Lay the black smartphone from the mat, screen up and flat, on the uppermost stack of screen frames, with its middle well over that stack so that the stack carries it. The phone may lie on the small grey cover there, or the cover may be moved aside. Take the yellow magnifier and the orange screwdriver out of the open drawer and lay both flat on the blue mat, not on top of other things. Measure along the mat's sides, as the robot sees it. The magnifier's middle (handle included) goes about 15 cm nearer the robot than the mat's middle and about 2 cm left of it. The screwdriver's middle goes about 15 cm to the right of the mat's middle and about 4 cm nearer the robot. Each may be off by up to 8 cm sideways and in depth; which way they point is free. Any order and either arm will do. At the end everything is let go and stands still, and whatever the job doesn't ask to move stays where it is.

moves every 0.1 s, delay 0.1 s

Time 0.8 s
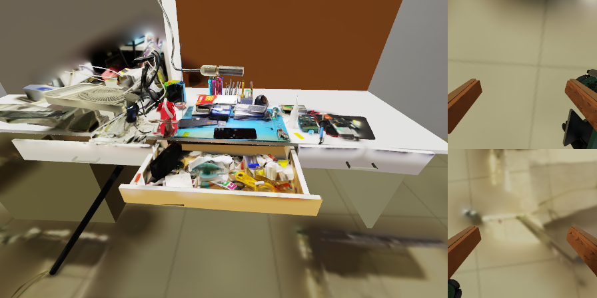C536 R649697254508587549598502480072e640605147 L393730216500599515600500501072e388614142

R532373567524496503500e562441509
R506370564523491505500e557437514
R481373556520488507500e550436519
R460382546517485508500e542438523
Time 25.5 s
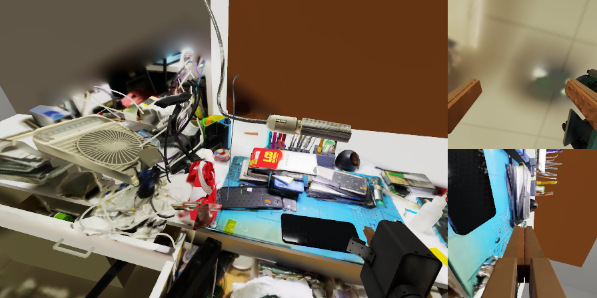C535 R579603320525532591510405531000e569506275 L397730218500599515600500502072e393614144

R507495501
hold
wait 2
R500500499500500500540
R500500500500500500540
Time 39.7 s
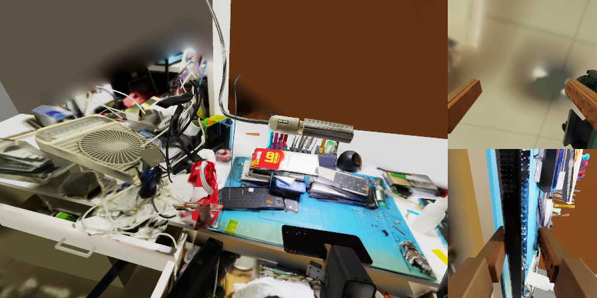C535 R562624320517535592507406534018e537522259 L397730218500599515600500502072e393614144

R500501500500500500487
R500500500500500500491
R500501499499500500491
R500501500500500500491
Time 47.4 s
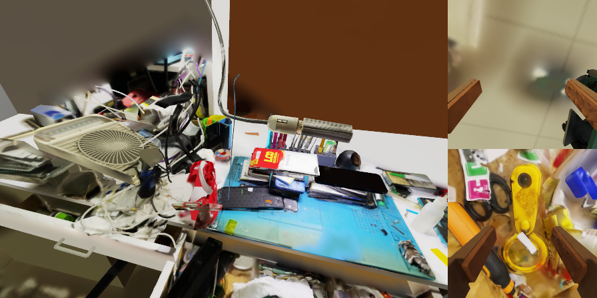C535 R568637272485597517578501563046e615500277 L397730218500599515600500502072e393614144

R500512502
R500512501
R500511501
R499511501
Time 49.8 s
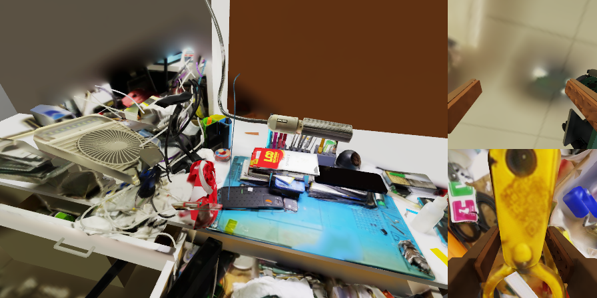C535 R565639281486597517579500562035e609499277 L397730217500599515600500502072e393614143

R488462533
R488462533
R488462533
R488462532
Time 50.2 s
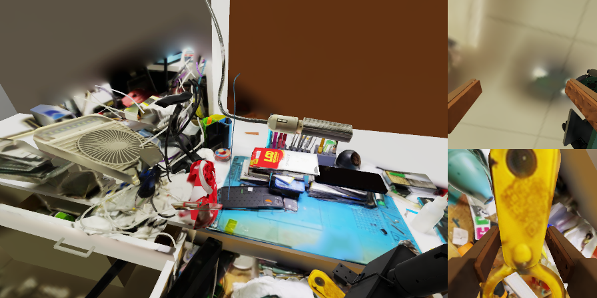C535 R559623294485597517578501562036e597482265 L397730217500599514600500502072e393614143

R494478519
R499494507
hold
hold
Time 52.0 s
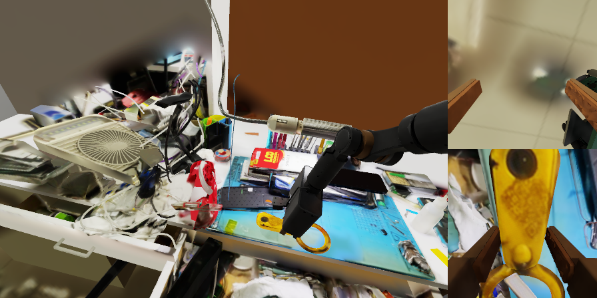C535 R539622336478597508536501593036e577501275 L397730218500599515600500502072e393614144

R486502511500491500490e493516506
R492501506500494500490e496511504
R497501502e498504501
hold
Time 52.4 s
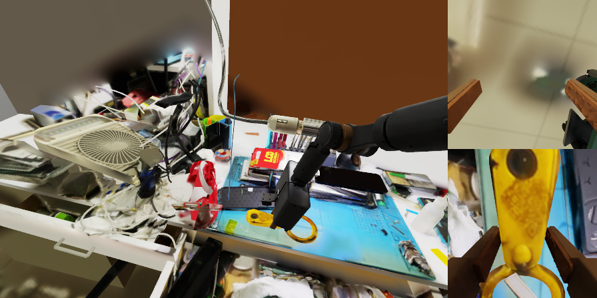C535 R534622340477597506525500597036e575507277 L397730218500599515600500502072e393614144

hold
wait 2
R500505501
R499509502
R499511503
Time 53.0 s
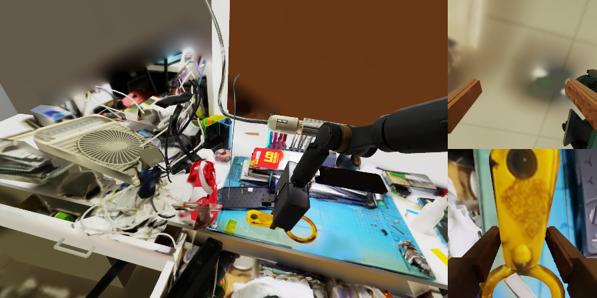C535 R534623340477597506525500597036e575508278 L397730218500599515600500502072e393614144

R499510503
R500509501
R500507500
R500504500500500500515
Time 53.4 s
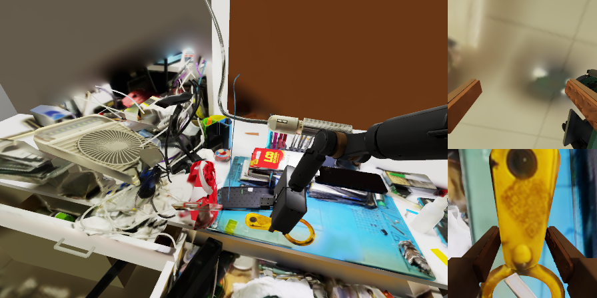C535 R533627341477597505525500597036e574511279 L397730218500599515600500502072e393614144

R500501500500500500515
R500500500500500500510
hold
hold
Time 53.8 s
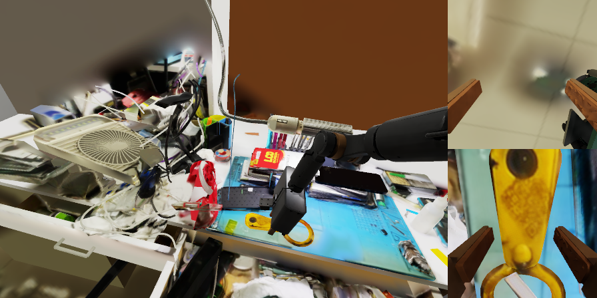C535 R533628341477597506525500597050e574511279 L397730218500599515600500502072e393614144

hold
R501488498
R502476495
R505471488500501500495
R507472479500500500495
R509473474500500500490
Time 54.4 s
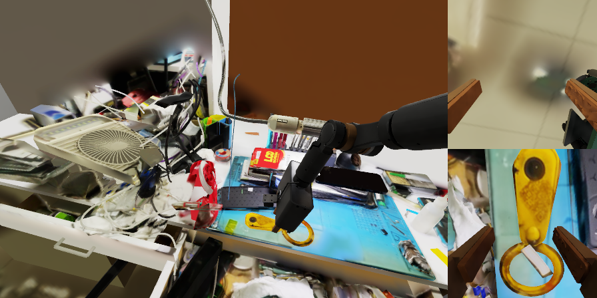C535 R535619336478597505525501597047e575503275 L397730217500599515600500502072e393614143

R509473471500500500492
R505484483
R501495496
hold
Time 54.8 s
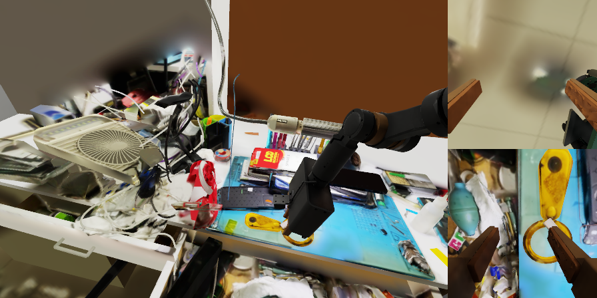C535 R538611328478597505525500597040e577491269 L397730218500599515600500502072e393614144

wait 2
R501503496e500500500
R504511485497501500500e500500500
R508520470495502499500e500500500
R512527456494502498500e501498499
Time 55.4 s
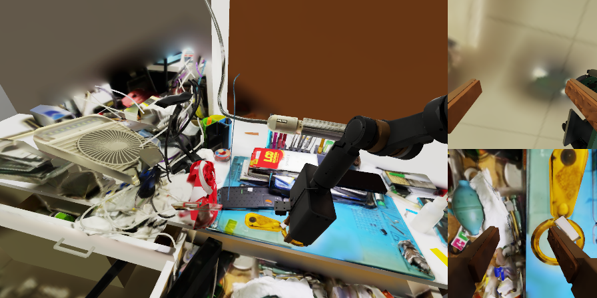C535 R538613325478597504525502597040e577491269 L397730218500599515600500502072e393614144

R516531443492502498500e501498499
R520531434490502497500e502498499
R523529427490503496500e502498499
R524524423490503496500e502498499
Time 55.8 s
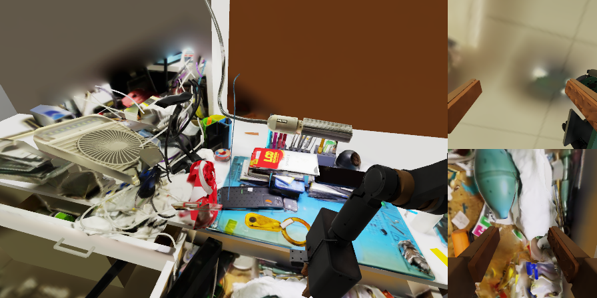C535 R545627298482598492528513595040e578490269 L397730218500599515600500502072e393614144

R525518423490503496500e501498499
R524512429491502495500e501498499
R521507439492502495500e501498499
R516503453494501496500e501499499
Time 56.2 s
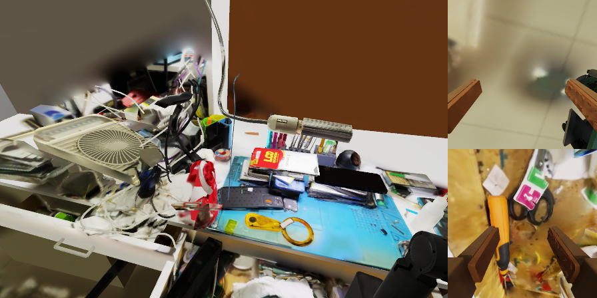C535 R555634267487597479533524591040e578489268 L397730218500599515600500502072e393614144

R510501472496501498500e501499500
R503500489e501500500
R501500498
hold
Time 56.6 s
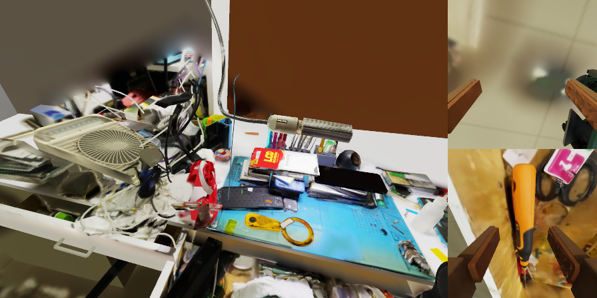C535 R559635257490596475535527590040e579489268 L397730218500599515600500502072e393614144

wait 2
R500504499
R499509498
R499511496500499500500
R498511496
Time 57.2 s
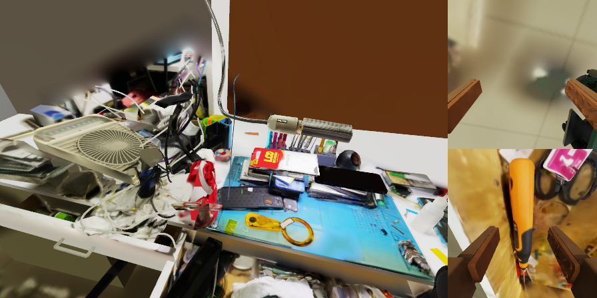C535 R559637257490596475535527590040e579491270 L397730218500599515600500502072e393614144

R498511496
R498511496
R498510496
R499510497
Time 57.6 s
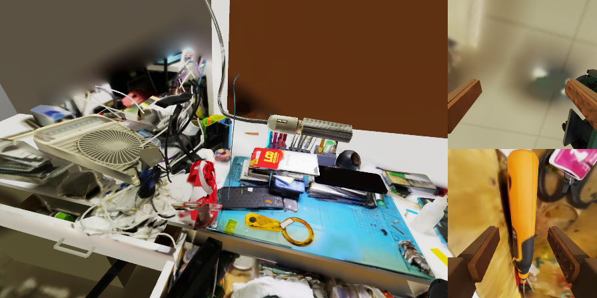C535 R558642255490596475534527590040e580496273 L397730218500599515600500502072e393614144

R499511497
R498511497
R498511497
R499511497
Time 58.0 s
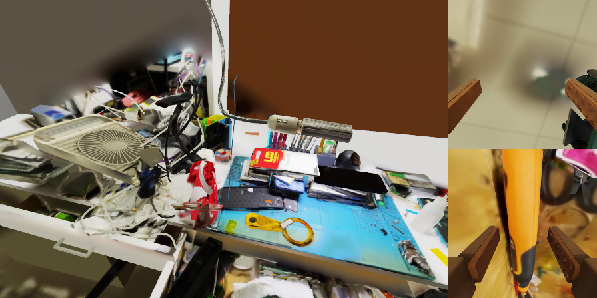C535 R558646254490596475534527590040e582501277 L397730218500599515600500502072e393614144

R499511497
R498511497
R499506498500499500476
R499501499500499500476
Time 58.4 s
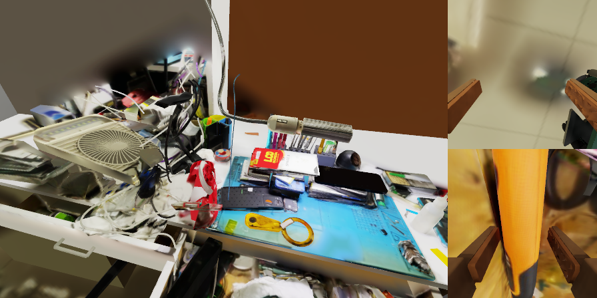C535 R558651253490596475534527590035e583505279 L397730218500599515600500502072e393614144

R499500500500500500485
R500500500500500500486
R500500500500500500486
R500500500500500500486
R501486506
R502472512
R506465522
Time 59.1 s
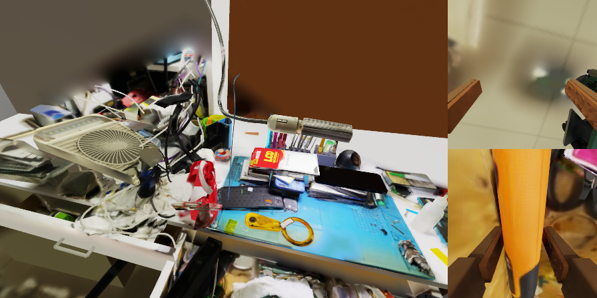C535 R557647255490596474533528590031e581502276 L397730217500599514600500502072e393614143

R508462528
R509460535
R509459537
R509459538
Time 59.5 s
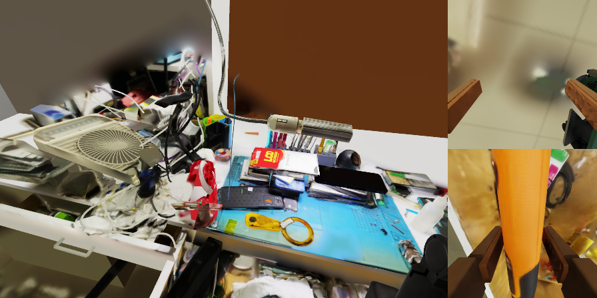C535 R560630266490596474533528590031e576487265 L397730217500599514600500502072e393614143

R509460537
R509460537
R509459537
R506476522
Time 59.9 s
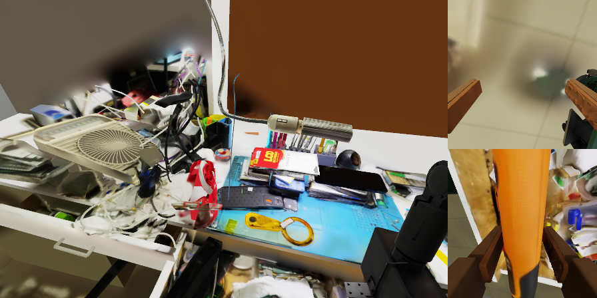C535 R563613281490596474533528590031e575479257 L397730217500599514600500502072e393614143

R503494507
hold
hold
hold
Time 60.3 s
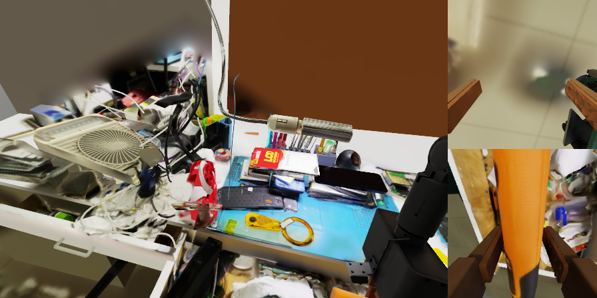C535 R564609284490596475533527591031e576478256 L397730217500599514600500502072e393614143

hold
R500501505e501501502
R502502517502498500490e502506507
R505504533504495501490e504511514
R508506546504493501490e506518520
R511508555505492500490e507524525
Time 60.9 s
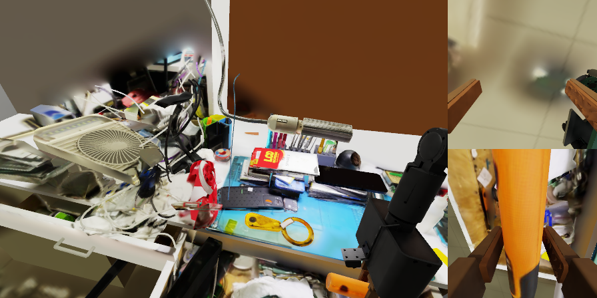C535 R566611294491597478529524593031e577482260 L397730217500599515600500502072e393614143

R514510559506491500490e508528526
R516512560505490500490e509531527
R517512558505490499490e510533526
R517512553505490498490e509532523
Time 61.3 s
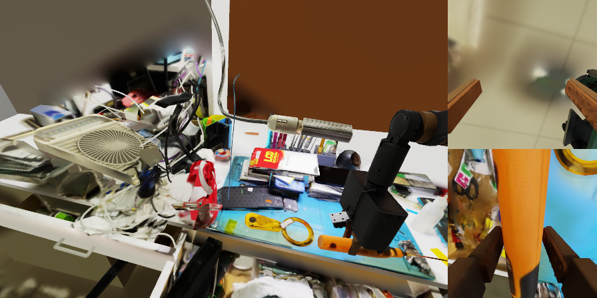C535 R572615319494599485515516598031e580493271 L397730217500599515600500502072e393614143

R515511545505491498490e508530519
R513510537504492498490e507526515
R510507527503494498490e505521511
R506504515502496499490e503512506
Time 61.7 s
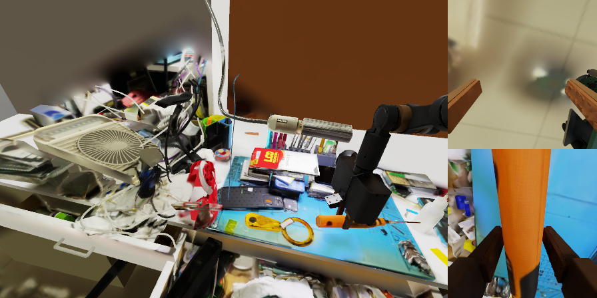C535 R578619337498600490503510600031e583505278 L397730217500599515600500502072e393614143

R502502505e502505502
hold
hold
hold
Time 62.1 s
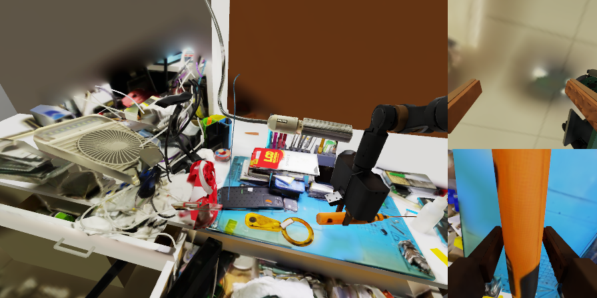C535 R579620339499600491500509600031e584508280 L397730217500599515600500502072e393614144

hold
R501504503
R501509505499500499490
R501512505
R501512505
R501510502
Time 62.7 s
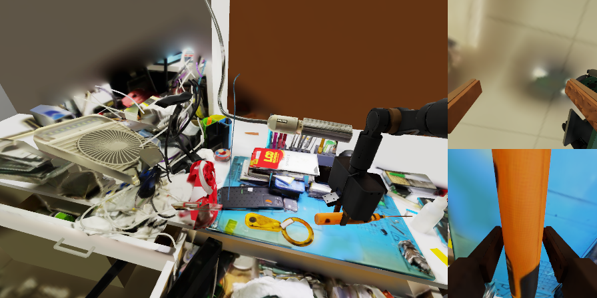C535 R579624341500600491499509600031e584511281 L397730218500599515600500502072e393614144

R501508500
R500504500500501500523
R500501500500501500523
R500500500500500500516
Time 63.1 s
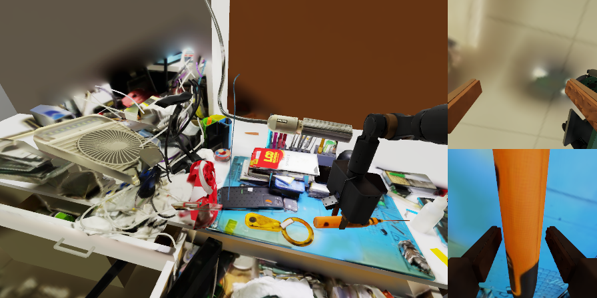C535 R580626341500600490500510600042e585514282 L397730218500599515600500502072e393614144

R500500500500500500505
hold
hold
hold
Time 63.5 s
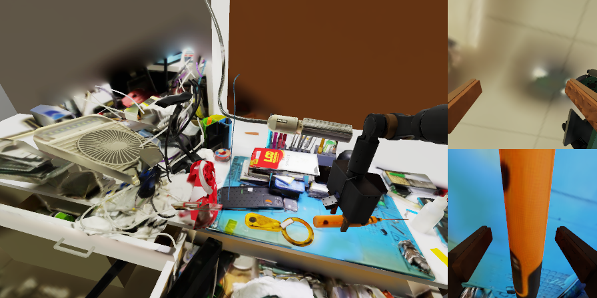C535 R580626341500600490500510600053e585513282 L397730218500599515600500502072e393614144

R500485497
R501470494
R505464481503501500500
R510465467505501500500
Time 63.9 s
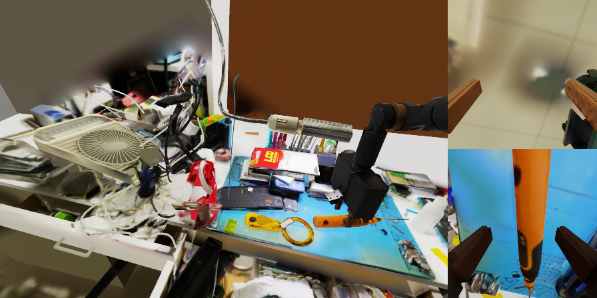C535 R581618339500600492502508600053e585506278 L397730217500599514600500502072e393614143

R511465459505501500500
R512466458505502500500
R512466458505502500500
R513466458506501500500
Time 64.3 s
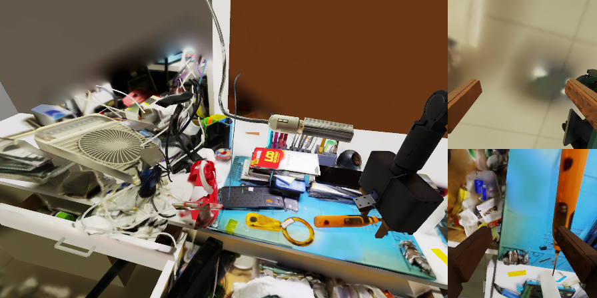C535 R586605322501600499504501600053e585483264 L397730217500599514600500502072e393614143

R507480475504501501500
R500494494
hold
hold
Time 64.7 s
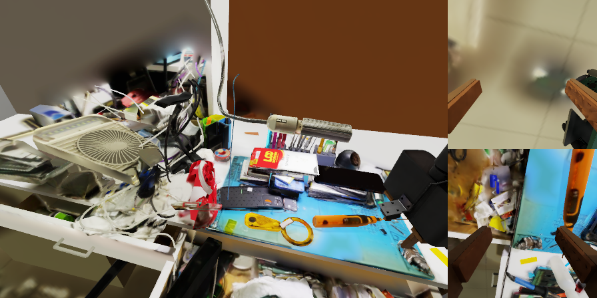C535 R589598314500600504505496600053e587473254 L397730218500599515600500502072e393614144

hold
hold
hold
hold
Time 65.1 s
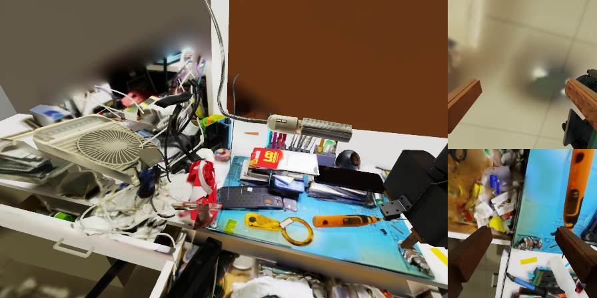C535 R588598314500600504505496600053e587473254 L397730218500599515600500502072e393614144

hold
hold
hold
hold
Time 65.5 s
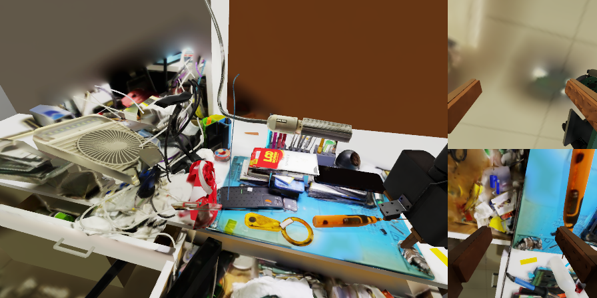C535 R588598314500600504505496600053e587473254 L397730218500599515600500502072e393614144

hold
hold
hold
hold
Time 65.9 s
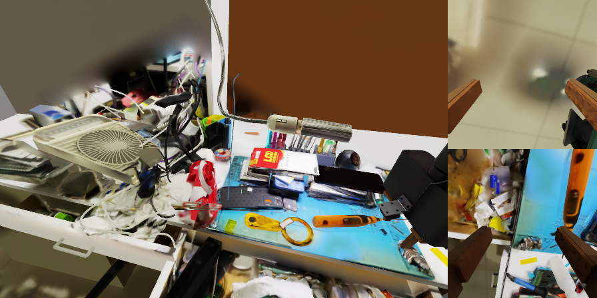C535 R588598314500600504505496600053e587473254 L397730218500599515600500502072e393614144

done
